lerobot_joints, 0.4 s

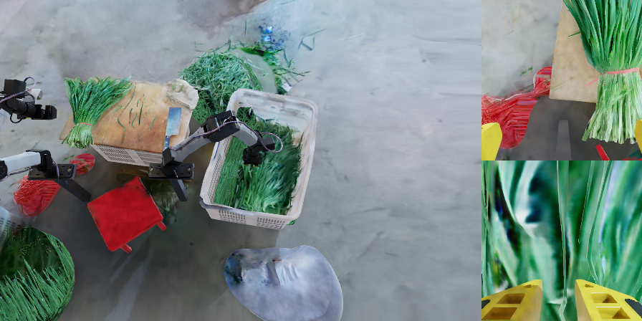R joints -74 145 85 -33 0 -64, 107 -666 224, -1 4 -100, -18 -98 -4, 23. L joints -5 52 58 -72 -2 -4, 192 270 564, 41 -1 -91, -1 -100 0, 94. Camera -612 -613 1703, 45 0 -89, 0 -100 0
{"right_j1.pos": -74.4, "right_j2.pos": 144.6, "right_j3.pos": 85.0, "right_j4.pos": -32.8, "right_j5.pos": 0.2, "right_j6.pos": -64.1, "right_grip.pos": 25, "left_j1.pos": -4.6, "left_j2.pos": 52.0, "left_j3.pos": 57.8, "left_j4.pos": -71.8, "left_j5.pos": -1.6, "left_j6.pos": -3.9, "left_grip.pos": 100}

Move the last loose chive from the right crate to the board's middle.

{"right_j1.pos": -74.6, "right_j2.pos": 146.4, "right_j3.pos": 85.2, "right_j4.pos": -29.6, "right_j5.pos": 0.3, "right_j6.pos": -63.8, "right_grip.pos": 26, "left_j1.pos": -4.6, "left_j2.pos": 52.0, "left_j3.pos": 57.8, "left_j4.pos": -71.8, "left_j5.pos": -1.6, "left_j6.pos": -3.9, "left_grip.pos": 100}
